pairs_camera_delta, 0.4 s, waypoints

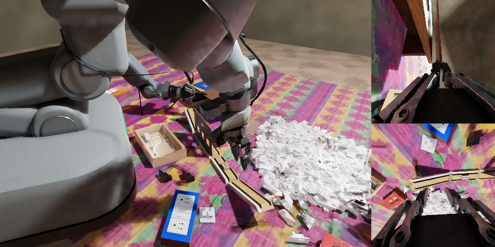R 166 120 754, 19 81 56, -32 -49 81, 45. L 101 -145 1262, 98 12 -18, 1 -85 -52, 4. Camera 663, 0 -86 -51

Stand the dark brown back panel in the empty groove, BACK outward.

R: position x=+0 y=+0 z=+0 rotation rx=+0.0 ry=+0.1 rz=-0.1 grip=+1 | L: position x=+0 y=-6 z=-15 rotation rx=+5.4 ry=+4.8 rz=+0.3 grip=-4
